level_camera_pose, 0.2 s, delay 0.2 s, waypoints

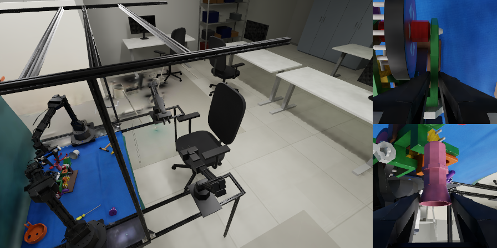R -871 977 775, 56 72 -41, 59 1 81, 29. L -868 1046 658, 0 100 1, -97 0 -22, 7. Camera 1182, 0 63 77, 100 0 0
R282744444556572459559501581029 L283762414500600501403500478007

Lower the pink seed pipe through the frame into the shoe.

R282747443556572459559501581000 L283762415499600501403500478000
